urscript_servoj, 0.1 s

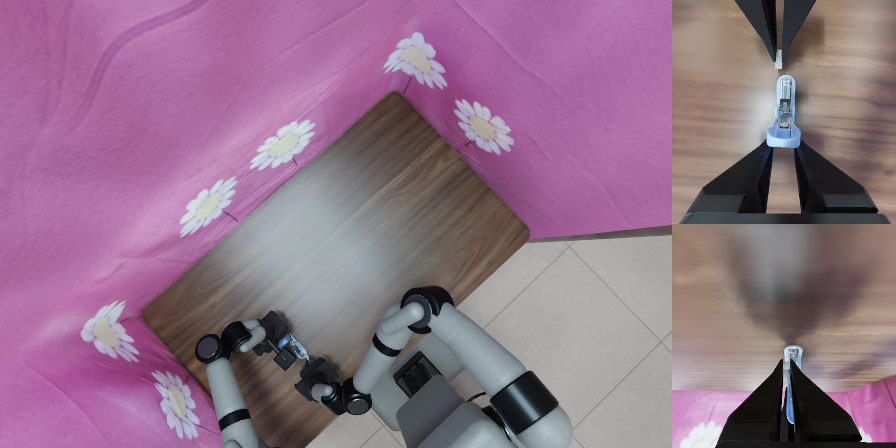R joints -62 -4 -107 -101 -54 30 -75, 272 162 44, 41 -1 -91, 1 100 -1, 8. L joints -55 28 -65 -51 -20 -74 -78, 378 176 52, -43 -5 -90, -8 100 -1, 23. Camera 447 -86 1205, 5 -5 -100, -67 -75 0
servoj([-1.0807, -0.0642, -1.8650, -1.7667, -0.9481, 0.5193, -1.3050]) # right
rq_move(233) # right
servoj([-0.9639, 0.4822, -1.1323, -0.8902, -0.3485, -1.2966, -1.3603]) # left
rq_move(189) # left

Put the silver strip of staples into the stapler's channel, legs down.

servoj([-1.0852, -0.0813, -1.8410, -1.7147, -0.9204, 0.4563, -1.2654]) # right
rq_move(239) # right
rq_move(194) # left
